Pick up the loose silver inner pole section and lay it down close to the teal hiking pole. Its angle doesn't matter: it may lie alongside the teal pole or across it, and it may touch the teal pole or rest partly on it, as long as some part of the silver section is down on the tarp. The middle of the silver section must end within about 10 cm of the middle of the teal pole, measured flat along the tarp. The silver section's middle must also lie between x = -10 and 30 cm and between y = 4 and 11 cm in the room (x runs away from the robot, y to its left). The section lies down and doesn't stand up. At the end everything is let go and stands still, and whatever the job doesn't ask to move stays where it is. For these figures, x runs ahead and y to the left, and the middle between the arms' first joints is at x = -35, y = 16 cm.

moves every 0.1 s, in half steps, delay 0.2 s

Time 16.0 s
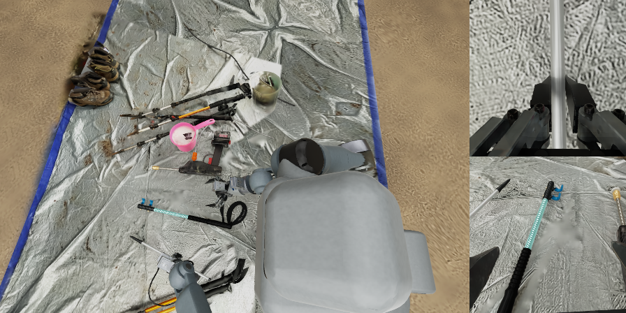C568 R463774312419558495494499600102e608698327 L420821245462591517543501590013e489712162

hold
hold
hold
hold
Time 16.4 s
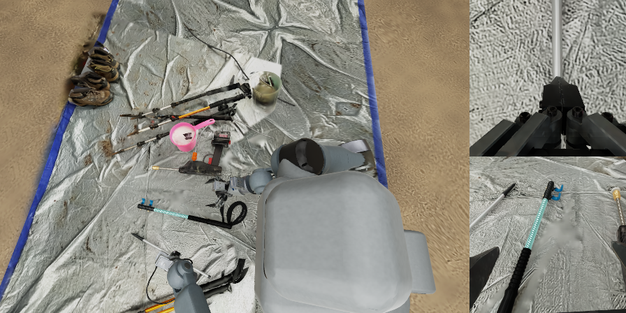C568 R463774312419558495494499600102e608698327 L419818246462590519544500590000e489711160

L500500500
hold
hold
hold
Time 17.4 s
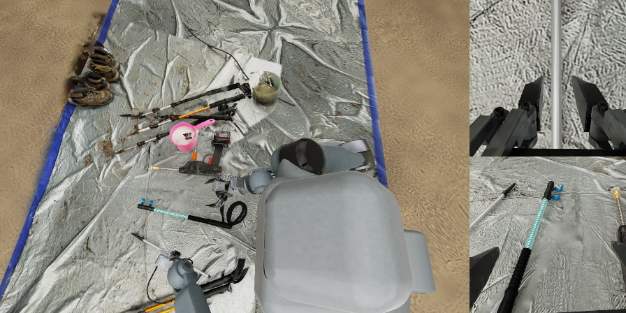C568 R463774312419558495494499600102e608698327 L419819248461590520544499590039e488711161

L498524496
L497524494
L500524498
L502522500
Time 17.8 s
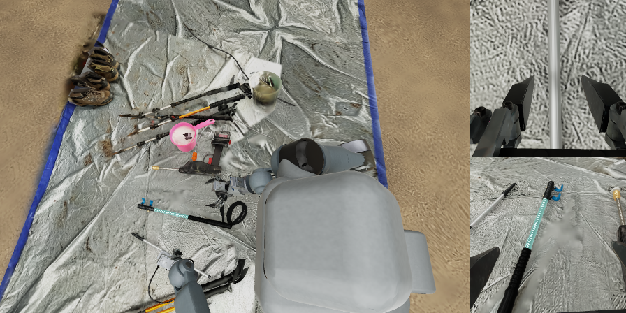C568 R463774312419558495494499600102e608698327 L419825247462590519545499589046e486711163

L502520500
L502514498e489494505
L502512498e487494506
L498512498
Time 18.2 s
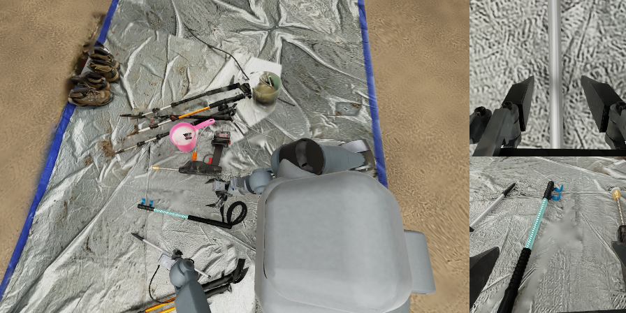C568 R463774312419558495494499600102e608698327 L420829247463591520544499590046e485712165

L500514500
L502510500
L502506498
hold
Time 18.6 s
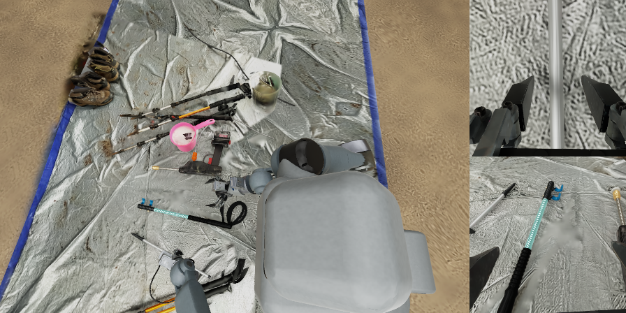C568 R463774312419558495494499600102e608698327 L419830247462591519545500589046e484711166

hold
hold
L502502500498500500460
L502502502498500500460
L500500502500500500466
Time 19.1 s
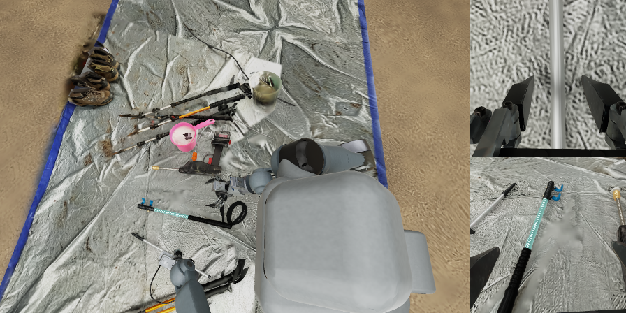C568 R463774312419558495494499600102e608698327 L419830247462591519545500590035e484711166

L500500500500500500485
L500500498500500500488
L500500498500500500488
L500500498500500500488
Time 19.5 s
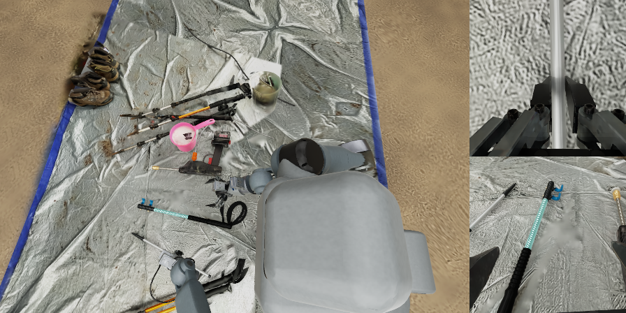C568 R463774312419558495494499600102e608698327 L420830247462591519545500589013e484711165

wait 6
L500482500
L500464500
L498438514
L495418527
L495442527
L496474519
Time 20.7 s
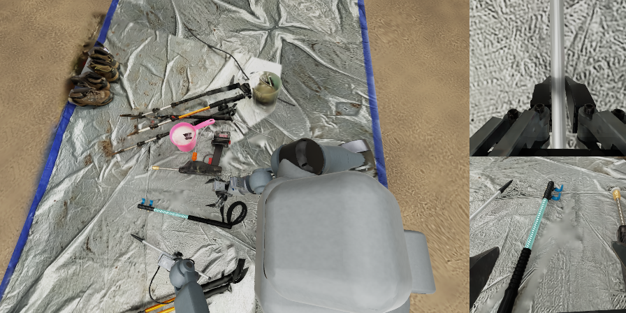C568 R463774312419558495494499600102e608698327 L420821246463591517544501590013e484709162

L501494508
L501496506
L501496506
L501498506
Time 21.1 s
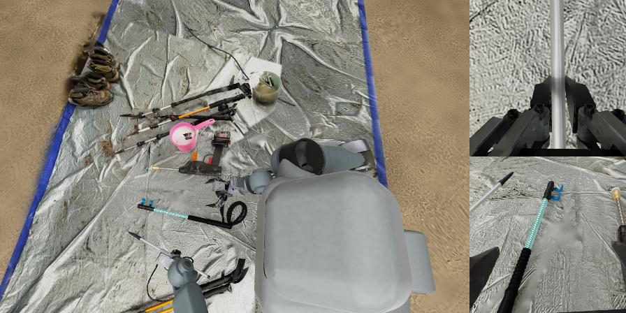C568 R463774312419558495494499600102e608698327 L420818248462591519545500589013e484709162

L498498504
L498498504
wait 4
L503498528500494500490
L507496554500486500490
L513498577502484500490
L513502571500482498490
L509504557500484498490
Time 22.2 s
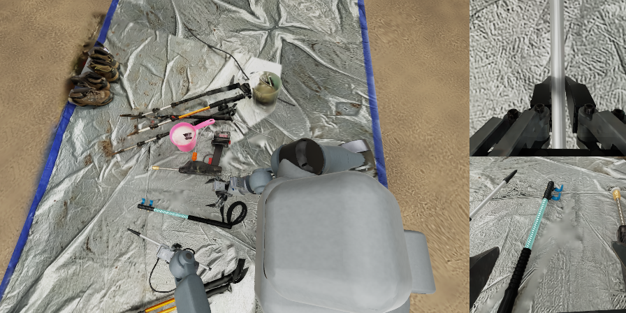C568 R463774312419558495494499600102e608698327 L421817258460590516538500593013e484712169

L507506560500486500490
L509512559498484500490
L511514557500484500490
L509526543500488498490
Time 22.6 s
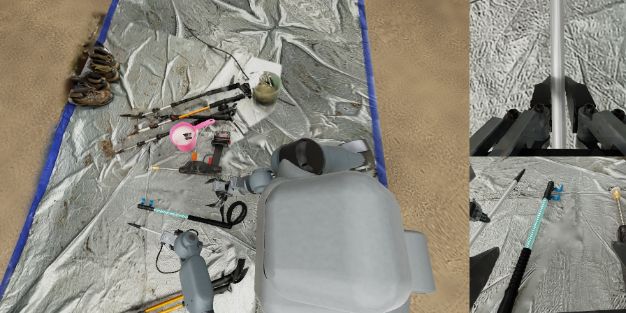C568 R463774312419558495494499600102e608698327 L422817271459591511527500596013e484718182

L505538526498492498490
L504538520
L504532514498496500490
L505526509
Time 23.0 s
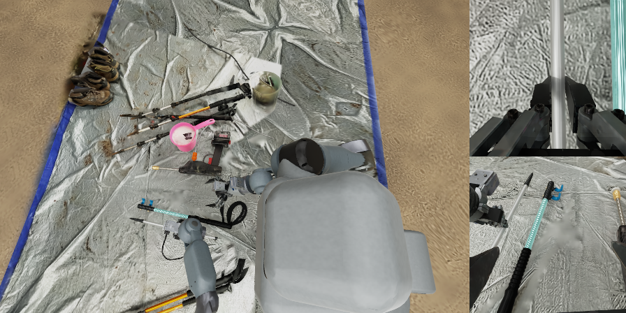C568 R463774312419558495494499600102e608698327 L423822280459591509521499598013e485721193

L505524505
L504522498
L501520494
L502520498
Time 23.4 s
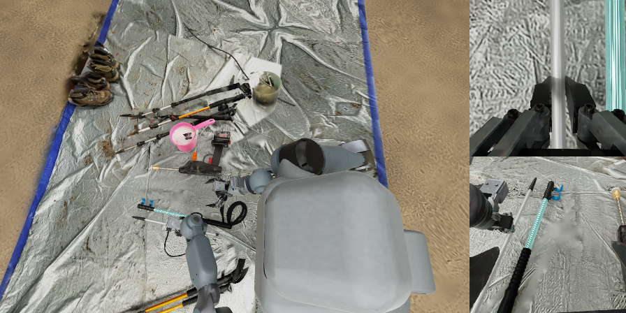C568 R463774312419558495494499600102e608698327 L423826282459591509520500598013e486722198

L504520500
L504520498e495496507
L503514496e492496503
L500506496
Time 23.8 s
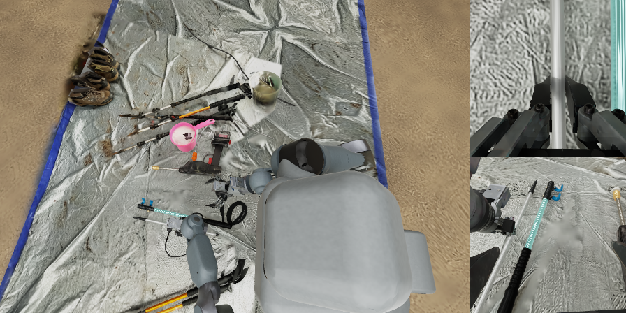C568 R463774312419558495494499600102e608698327 L424830282459591509519500598013e486722199

hold
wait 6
L500500500500500500525
L500500500500500500525
L500498500500500500521
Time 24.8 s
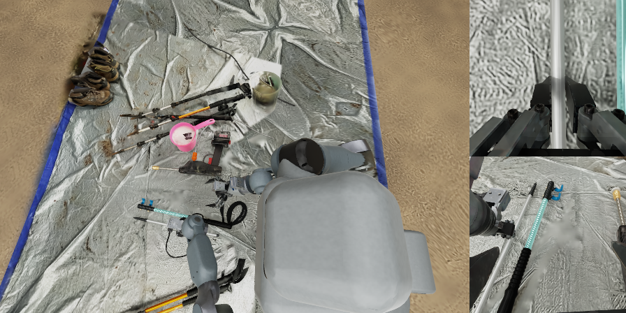C568 R463774312419558495494499600102e608698327 L424830282459591508520500598015e485721200

L500496500500500500506
L500476498
L500458498
L503424492
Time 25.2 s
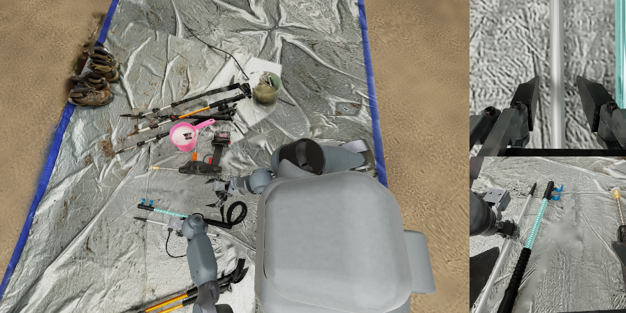C568 R463774312419558495494499600102e608698327 L424829281459591508520501598036e485721198

L509400489
L512400484
L516410484
L511448491
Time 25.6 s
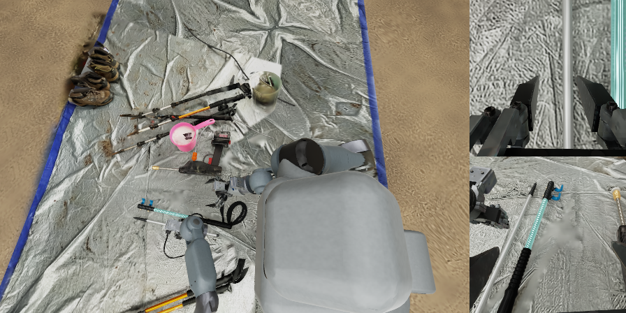C568 R463774312419558495494499600102e608698327 L425815278459591507519502598036e484720191

L504480503
L502496504
hold
hold
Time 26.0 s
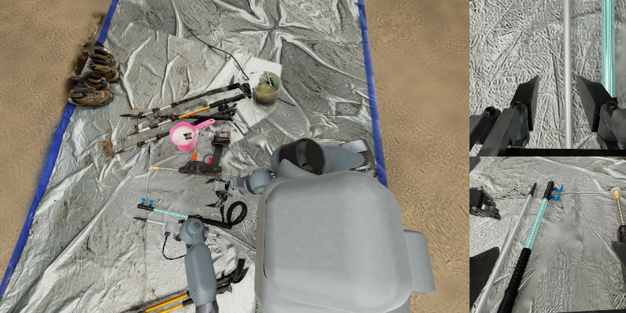C568 R463774312419558495494499600102e608698327 L427807276459591508520500598036e484719185

hold
hold
hold
hold
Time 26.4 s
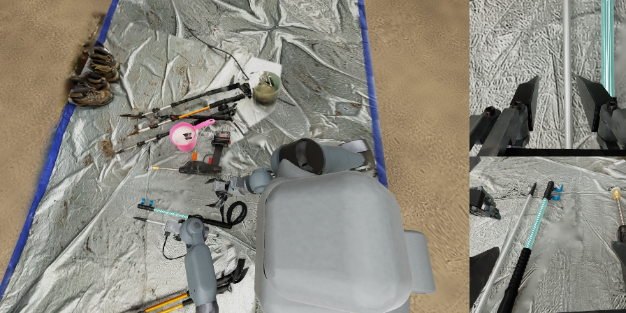C568 R463774312419558495494499600102e608698327 L427807276459591508520500598036e484719185

hold
hold
hold
hold
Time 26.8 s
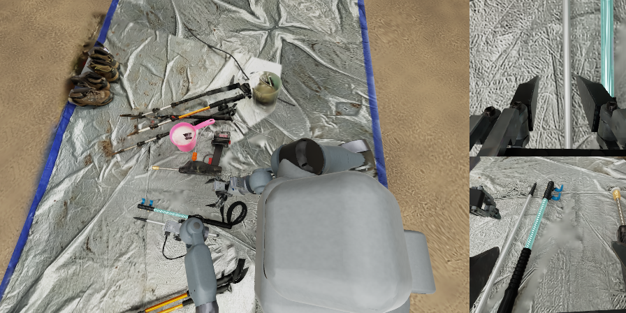C568 R463774312419558495494499600102e608698327 L427806276459591508520500598036e484719185

hold
hold
hold
hold
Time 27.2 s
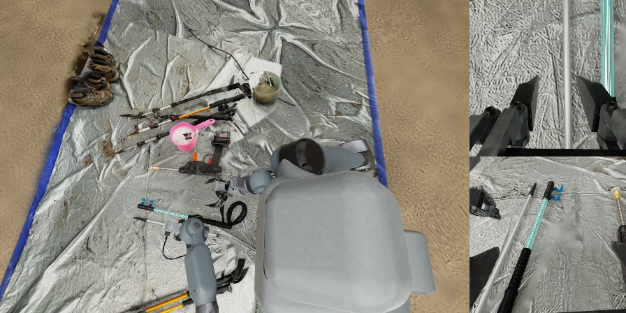C568 R463774312419558495494499600102e608698327 L427807276459591508520500598036e484719185

done
